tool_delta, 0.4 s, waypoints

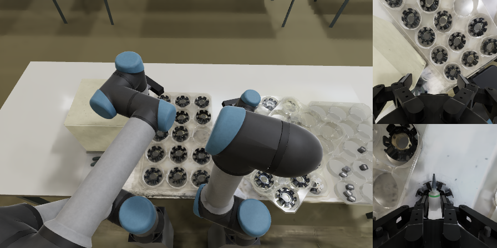R 209 935 590, -19 98 12, 93 14 34, 25. L -164 690 472, -1 100 0, 75 1 -66, 85. Camera 987, 0 84 55, 100 0 0

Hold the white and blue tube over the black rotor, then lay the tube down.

R461463479500500500499
